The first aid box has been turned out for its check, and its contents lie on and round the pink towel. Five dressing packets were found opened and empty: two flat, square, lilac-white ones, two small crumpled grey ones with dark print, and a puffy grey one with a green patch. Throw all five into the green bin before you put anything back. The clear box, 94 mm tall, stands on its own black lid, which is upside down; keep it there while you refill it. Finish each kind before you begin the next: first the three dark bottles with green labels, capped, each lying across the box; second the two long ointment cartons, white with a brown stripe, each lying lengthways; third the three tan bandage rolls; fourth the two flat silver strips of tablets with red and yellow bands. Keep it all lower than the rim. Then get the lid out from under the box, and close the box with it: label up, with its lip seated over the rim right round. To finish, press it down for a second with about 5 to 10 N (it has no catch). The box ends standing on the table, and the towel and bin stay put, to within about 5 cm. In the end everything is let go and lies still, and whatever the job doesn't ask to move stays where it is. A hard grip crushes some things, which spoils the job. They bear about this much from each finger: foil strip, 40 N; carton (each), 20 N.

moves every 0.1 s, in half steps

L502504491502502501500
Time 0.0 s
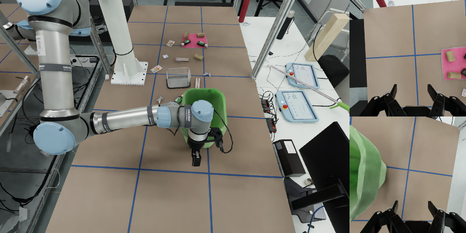C556 R522706328495599486506487401088 L552702736504600502487502401088

L508514466503508502500
L515532426509518504500
L521552374514530508500
L522574318518544509500
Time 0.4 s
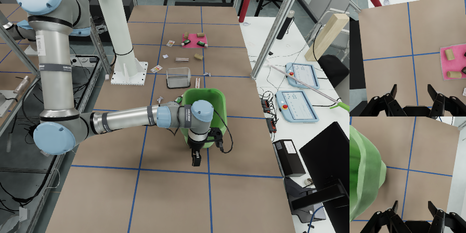C556 R522706328495599486506487401088 L553705729502600505481505402088

L514596265522556511500
L507580302516546509500
L490596264516554509500
L467608227514560508500
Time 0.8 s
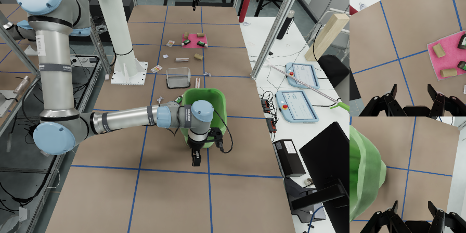C556 R522706328495599486506487401088 L554716703500599512461511409088

L468588273511550506500
L439604229508558506500
L448576298505544504500
L413590250502554504500
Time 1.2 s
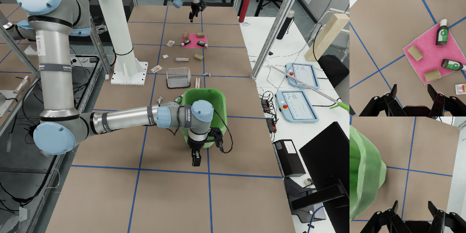C556 R522706328495599486506487401088 L549728674500599517441514420088

L430566309500540503500
L388580258498550503500
L409558314498538503500
L366568267493548502500
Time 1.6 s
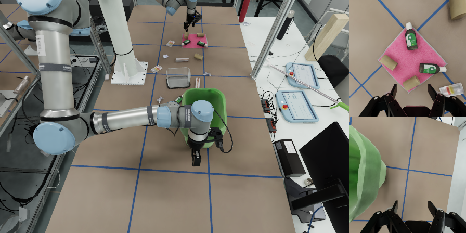C556 R522706328495599486506487401088 L538737649502599517427513433088

L393550322493536502500
L348556281490544503500
L379540334490534503500
L338542301486540505500
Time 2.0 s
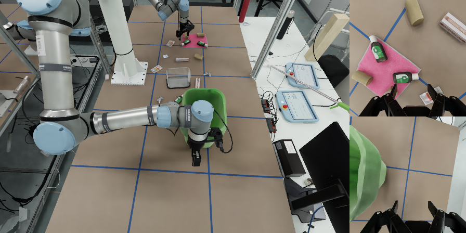C556 R522706328495599486506487401088 L523744625503599513417510445088

L309536287484542505500
L339526327486534505500
L322520324484534505500
L324510341482530507500
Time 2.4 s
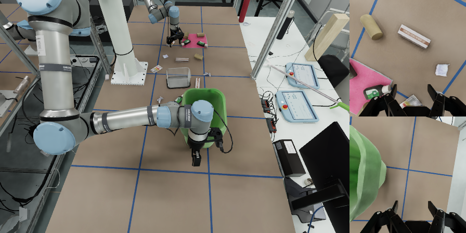C556 R522706328495599486506487401088 L502748603502600507409505458088

L332506357482528507500
L363500386485522507500
L405498423489514504500
L443496453493508502500
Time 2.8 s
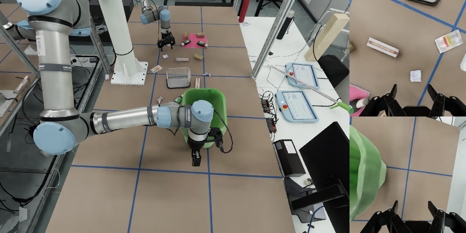C556 R522706328495599486506487401088 L485748589500600501406500467088

L472496474
L486496485
L494498491
L498498493
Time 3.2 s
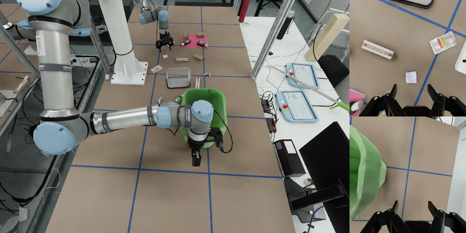C556 R522706328495599486506487401088 L483748587500600500405500468088

L498498496
hold
hold
hold
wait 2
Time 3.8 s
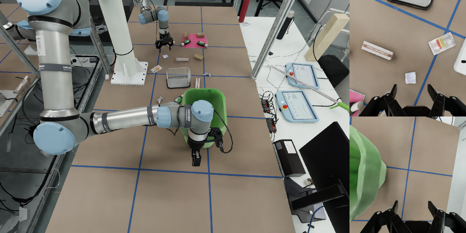C556 R522706328495599486506487401088 L482748586500600499405499468088

L503512500500500500481
L501524498500500500481
L502536497501502498480
L504546495
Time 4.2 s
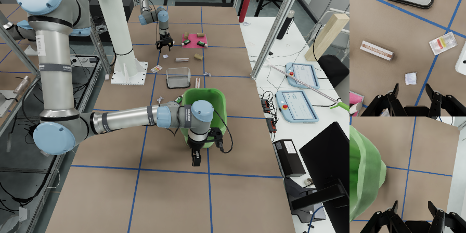C556 R522706328495599486506487401088 L483750586500600499405500468073

L502548494501502498490
L502542494
L501536496
L500532497
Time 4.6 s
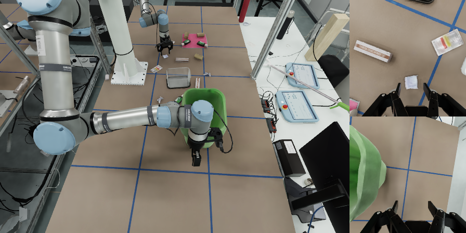C556 R522706328495599486506487401088 L483755585500600500405500469068

L500528500
L500526500
L500522500
L500520500
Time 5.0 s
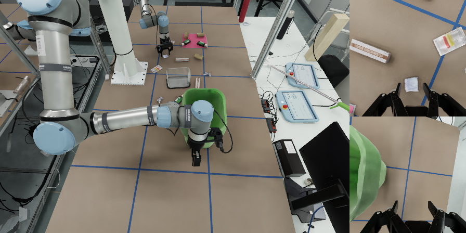C556 R522706328495599486506487401088 L483758585500600500405500469068

L500516500
L499514502
L499510502
L499508502
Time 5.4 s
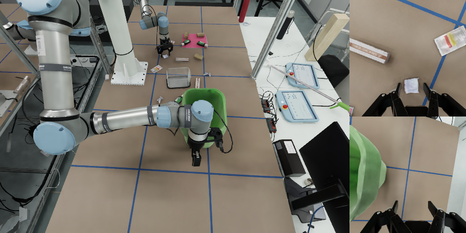C556 R522706328495599486506487401088 L483759585500600500405500469068

L499506502500498500462
L502504501500498500462
L502504501500498500462
hold
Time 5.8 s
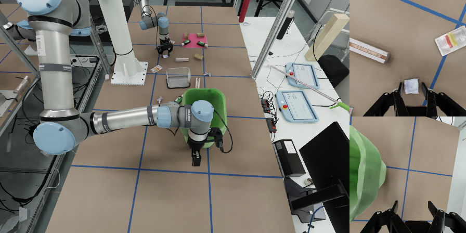C556 R522706328495599486506487401088 L483760585500600500405500469052

L502502501502496501471
L500500500502496501485
L500488500502496501487
L500474500500498500488
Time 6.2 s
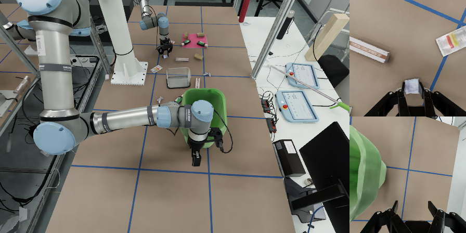C556 R522706328495599486506487401088 L483760585500600500406500467043

L500464500500500500488
L500454500
L500450500
L500450500
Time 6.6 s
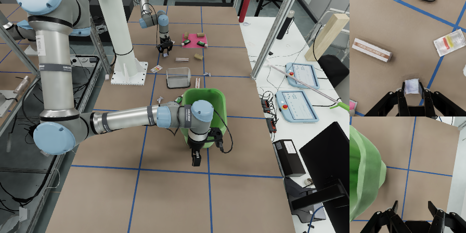C556 R522706328495599486506487401088 L483755585500600500406500467043

L500460500
L500472500
L500484500
L500490500
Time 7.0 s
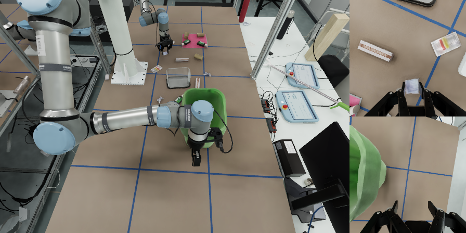C556 R522706328495599486506487401088 L483752585500600500406500467043

L500494500
L500496500
hold
hold
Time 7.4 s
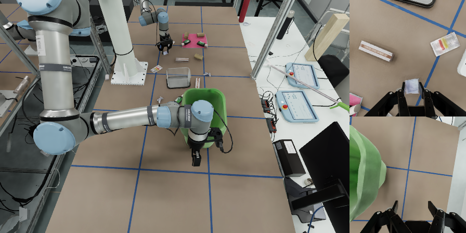C556 R522706328495599486506487401088 L483751585500600500406500467043

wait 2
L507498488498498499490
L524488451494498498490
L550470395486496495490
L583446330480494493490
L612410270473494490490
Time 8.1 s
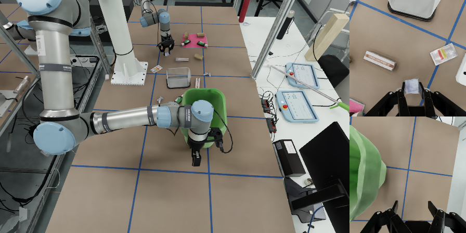C556 R522706328495599486506487401088 L488748575502600495406500466043

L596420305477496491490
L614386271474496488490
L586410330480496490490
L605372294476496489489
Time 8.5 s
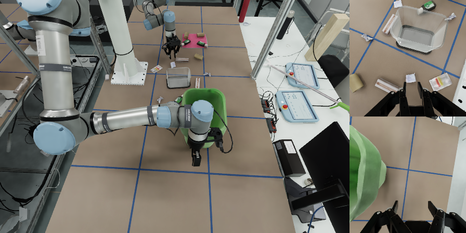C556 R522706328495599486506487401088 L501736550507599485407501464034

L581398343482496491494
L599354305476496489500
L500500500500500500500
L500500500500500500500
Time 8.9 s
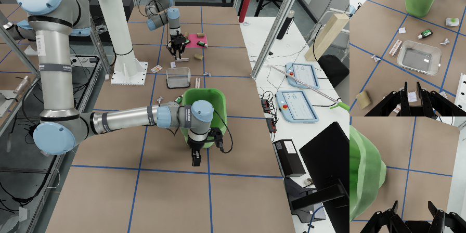C556 R522706328495599486506487401088 L509725533510597478407501463030

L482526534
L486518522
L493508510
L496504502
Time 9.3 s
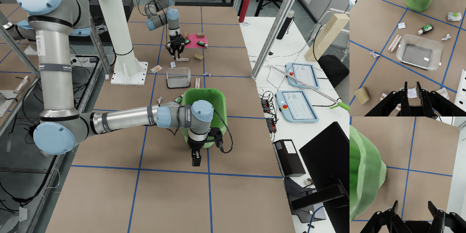C556 R522706328495599486506487401088 L508727536509597480407501463030

hold
hold
hold
L498500499500500500538
L500498500500500500538
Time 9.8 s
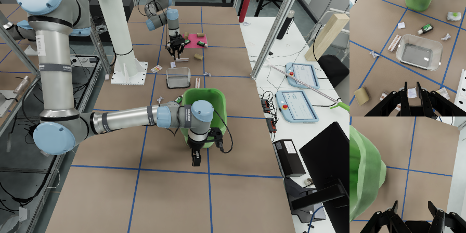C556 R522706328495599486506487401088 L507728536509597480407501464030

L500498500500500500538
L500498500500500500538
L500498500500500500529
L500500500500500500515
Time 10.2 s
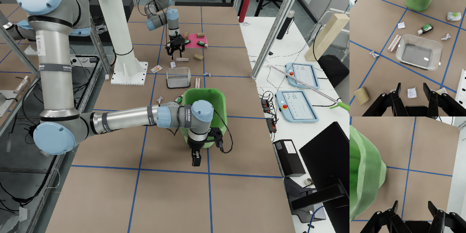C556 R522706328495599486506487401088 L507728536509597480407501464068

hold
hold
L482546534512492507500
L450626602534478518500
L430664639545472523500
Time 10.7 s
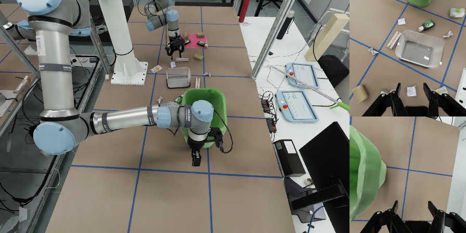C556 R522706328495599486506487401088 L505732540507599484408500461068

L436648627541476522500
L453604594529482514500
L473560557518490509500
L486532529509494504500
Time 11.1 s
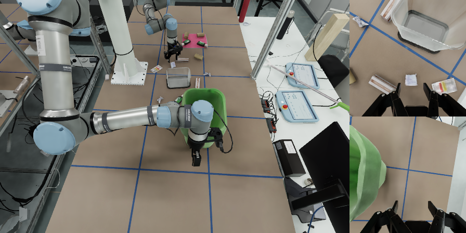C556 R522706328495599486506487401088 L499746552501600498412500453068

L494516515
L497510508
L498506506
hold
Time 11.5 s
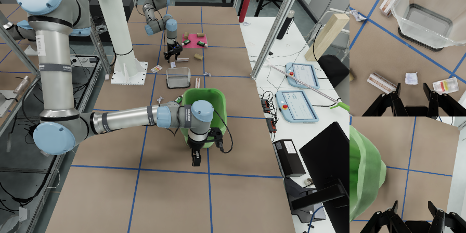C556 R522706328495599486506487401088 L498748554500600500412500452068

hold
hold
L501498496
L501498496
L501498496
L501498496
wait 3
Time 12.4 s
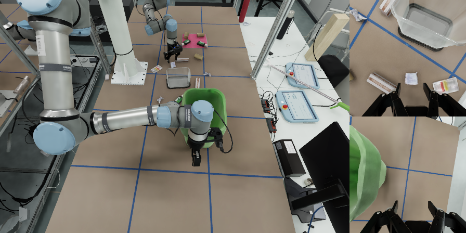C556 R522706328495599486506487401088 L498748554500600500412500452068

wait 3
L499512502500502500500
L500524500500504500500
L498536499500506500500
L498544499500508500500
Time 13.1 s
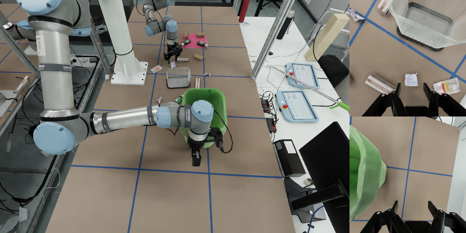C556 R522706328495599486506487401088 L498750553500600500411500453068

L498548499500508500500
L498538499500508500500
L498532499
L500528500
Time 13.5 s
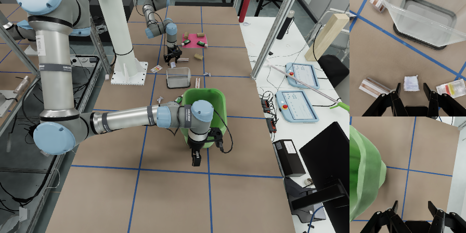C556 R522706328495599486506487401088 L498755553500600500410500456068

L500524500
L500524500
L500520500
L500518500
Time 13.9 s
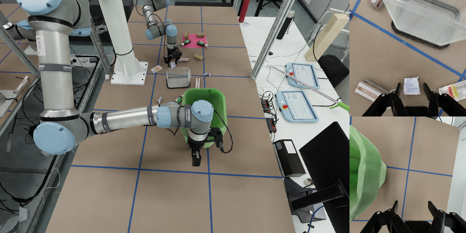C556 R522706328495599486506487401088 L498758553500600500410500457068

L500514500
L500510500
L500508500
L500506500
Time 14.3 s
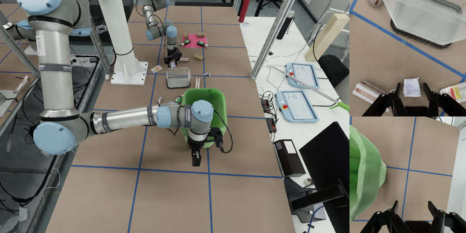C556 R522706328495599486506487401088 L498759553500600500410500457068

L500504500500498500462
L500502500500498500462
L500500500500496500462
hold
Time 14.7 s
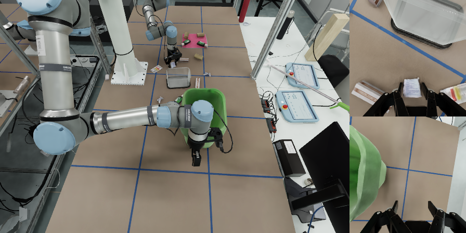C556 R522706328495599486506487401088 L498760553500600500410500456052

L500500500500496500472
L500500500500496500485
L500488500500498500487
L500476500500498500488
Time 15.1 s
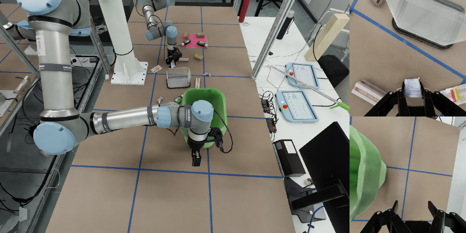C556 R522706328495599486506487401088 L498760553500600500411500455043

L500464500500500500488
L500454500
L500450500
L502450501
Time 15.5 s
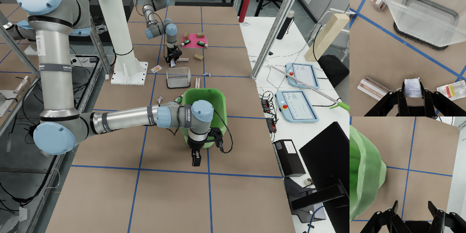C556 R522706328495599486506487401088 L498755553500600500411500454043

L502462501
L502474501
L502484501
L502490501
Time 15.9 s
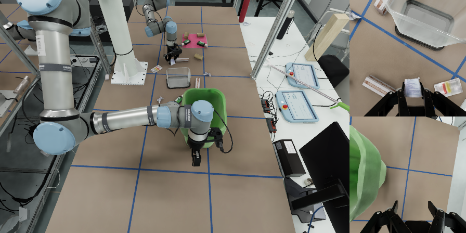C556 R522706328495599486506487401088 L498751553500600500411500455043

L502494501
hold
hold
hold
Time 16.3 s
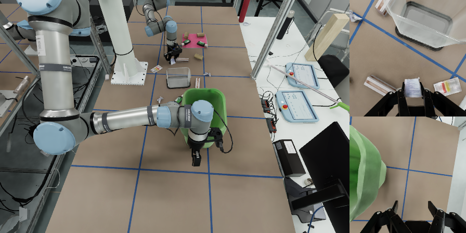C556 R522706328495599486506487401088 L498751553500600500411500455043

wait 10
L506488475497500498490
L524452416489500494490
L549398332477502488490
L576328245464502481490
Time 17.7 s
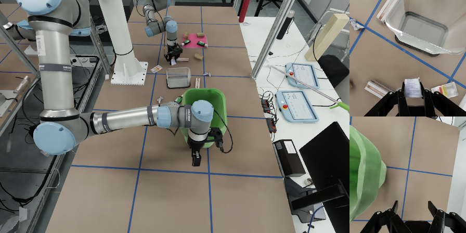C556 R522706328495599486506487401088 L500746545502600496411500455043

L568344277469502485490
L552376332477502488490
L559334302472502484490
L564280264464502481490
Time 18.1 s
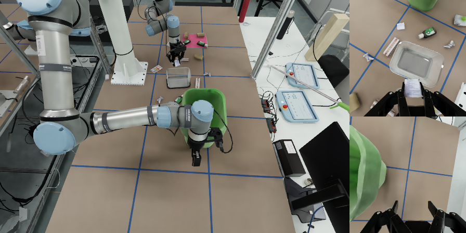C556 R522706328495599486506487401088 L508729520508598484410500456043

L555306297469502482490
L541346346475502487490
L540322341473502485490
L537306341472502484490
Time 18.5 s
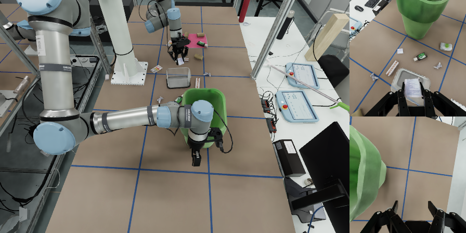C556 R522706328495599486506487401088 L513707497514595472410501456043

L530336368477502488490
L525352389481502489490
L516400427488500493490
L510436456492500494490
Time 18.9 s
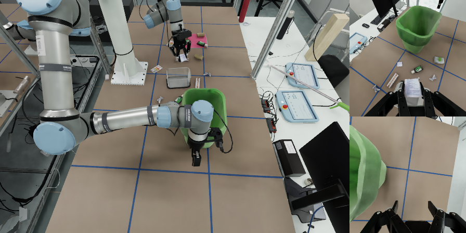C556 R522706328495599486506487401088 L516690483518591464410501457043

L508464476
L506480489
L505488494
L502492497
